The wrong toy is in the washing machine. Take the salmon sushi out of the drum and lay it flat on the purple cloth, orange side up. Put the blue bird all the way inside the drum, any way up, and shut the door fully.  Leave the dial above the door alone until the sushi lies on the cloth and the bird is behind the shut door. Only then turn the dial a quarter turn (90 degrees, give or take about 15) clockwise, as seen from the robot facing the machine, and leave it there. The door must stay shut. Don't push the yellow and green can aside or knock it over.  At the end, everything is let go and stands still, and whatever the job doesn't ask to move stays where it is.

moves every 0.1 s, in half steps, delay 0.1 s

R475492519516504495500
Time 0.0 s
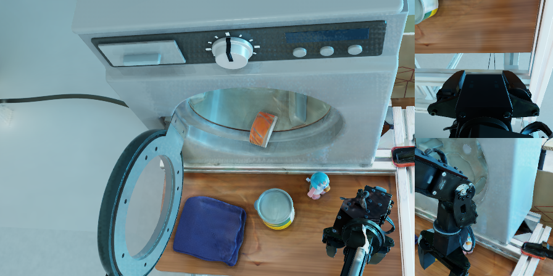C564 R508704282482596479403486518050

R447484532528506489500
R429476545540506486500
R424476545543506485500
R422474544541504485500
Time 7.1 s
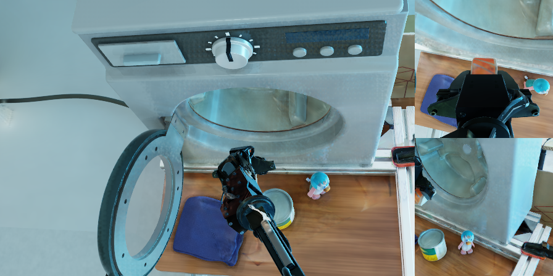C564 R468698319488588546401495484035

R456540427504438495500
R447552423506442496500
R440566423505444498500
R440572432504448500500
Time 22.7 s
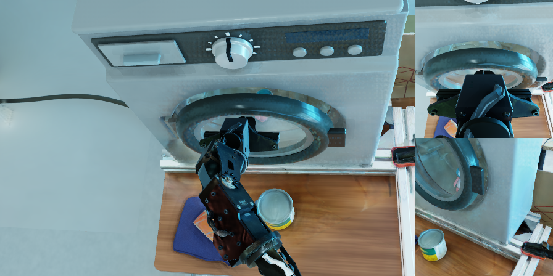C564 R476652318505565576400497509000

R504504500
R506504501
R504504500
R506504501
R504504502
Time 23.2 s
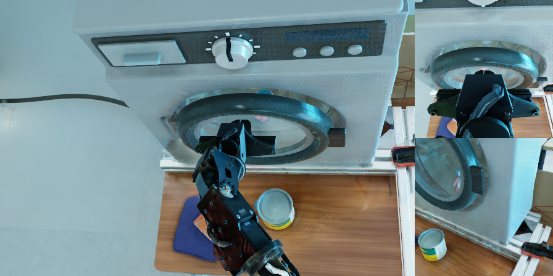C564 R475651317504564577400497508000

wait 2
R502474501520498487540
R498446504538492476540
R490436502545488476539
R493432501548488475519
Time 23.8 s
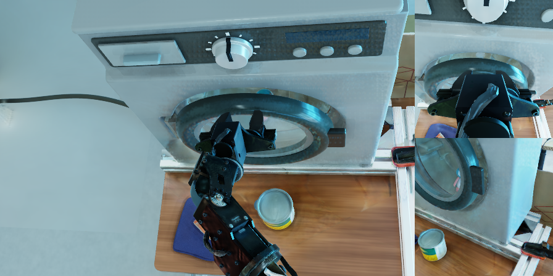C564 R477645318511549587401510508037

R493432501546488474506
R493432501546488474500
R494446522542488478500
R496458540533490483500
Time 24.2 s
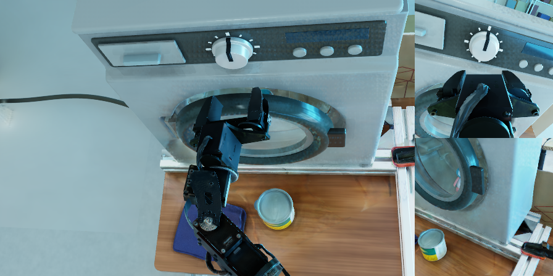C564 R476630320512514598404528508049

R504480546518498491500
R503498548506500496500
R501500543
R502500537
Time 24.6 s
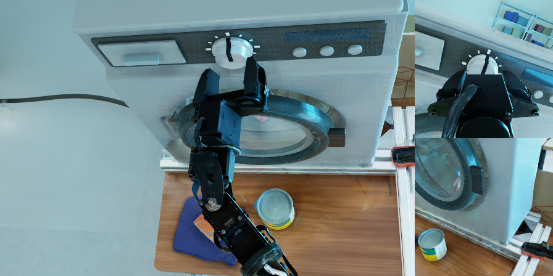C564 R477626327510500599406533510049

R498500521
R497502510
R496498503
R496498503
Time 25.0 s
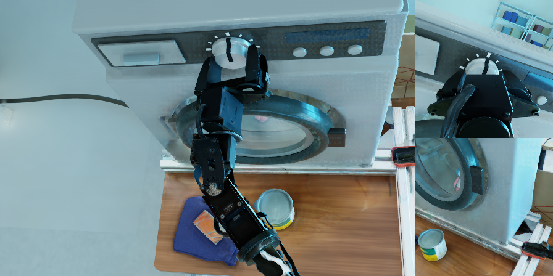C564 R478626330511500599406533510049

R496500505
R496500505
hold
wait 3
R500500500500500500476
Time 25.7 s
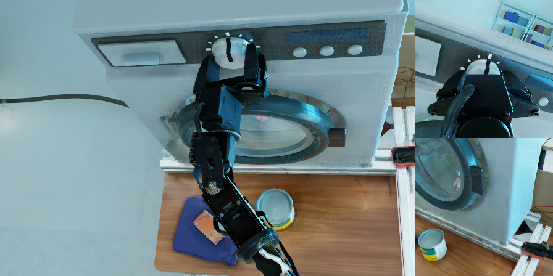C564 R477626331510500599406533509049

R500500500500500500476
R500498500500500500485
R501500498500500500485
R501500498500500500485
R502500501502500523490
R500498500504500546490
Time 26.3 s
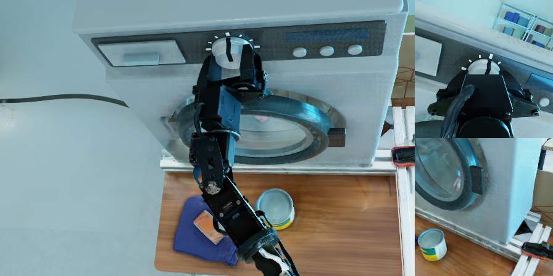C564 R477626331509500600405530509041

R501500498507500572490
R502500501508500593490
R500500500509500600490
R501500498511500605490
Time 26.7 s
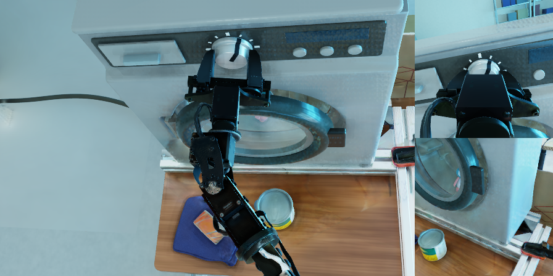C564 R477626331509500600404472509041

R503498499510500603490
R502500501509500596490
R502500501508500575490
R501500498506500556490
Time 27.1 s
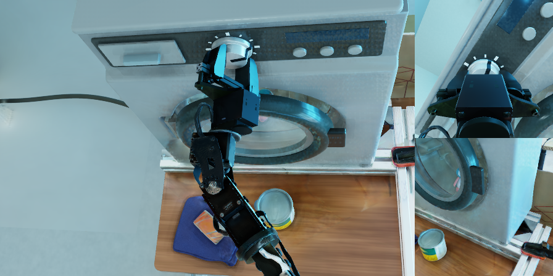C564 R477626331509500600450413505041

R503500499502500528490
hold
hold
hold
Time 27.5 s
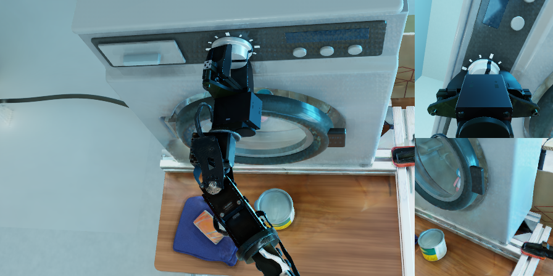C564 R477626331509500600467406503041

R502500501500500500514
R500500500500500500510
R503500499500500500508
hold
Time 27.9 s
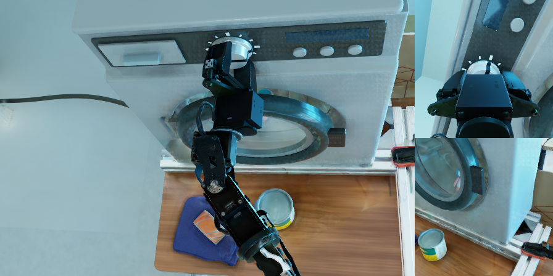C564 R478626331509500600467406503049

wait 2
R496500471
R494498444
R492498429
R492496429
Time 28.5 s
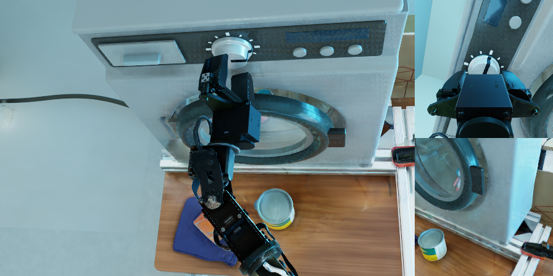C564 R476626325509500600466406503049

R496498458
R498500486
R502502496
R504502497
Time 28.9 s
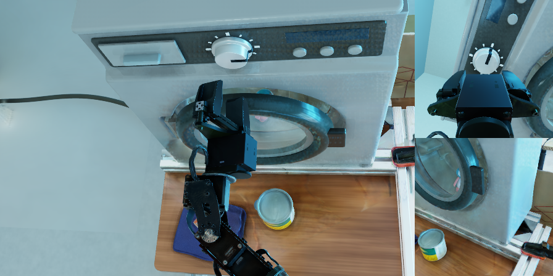C564 R475626318507499600467406502049

R504502497
R504502497
hold
hold
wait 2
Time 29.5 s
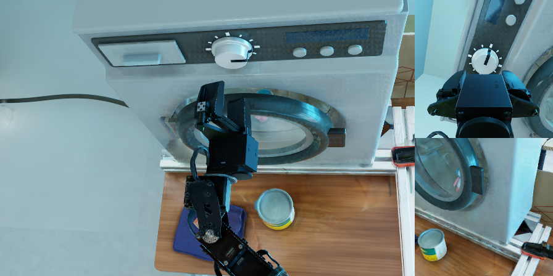C564 R475626318508500600467406502049

hold
hold
hold
hold
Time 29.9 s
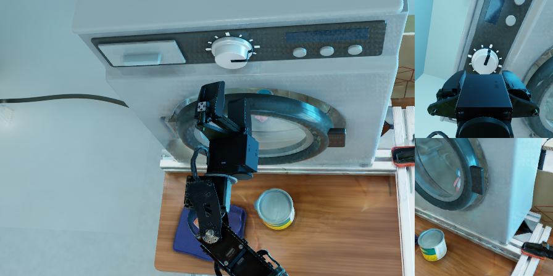C564 R475626318508500600467406502049

hold
hold
hold
hold
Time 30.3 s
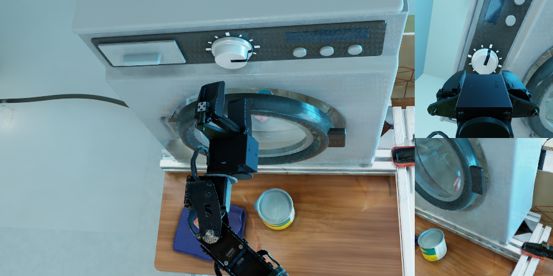C564 R475626318508500600467406502049

hold
hold
hold
hold
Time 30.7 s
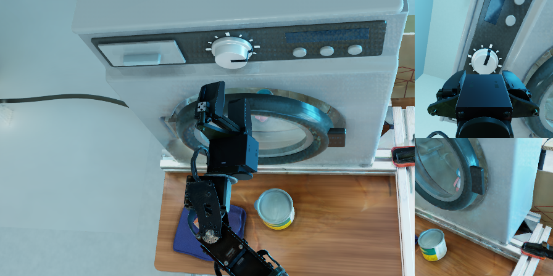C564 R475626318508500600467406502049

done
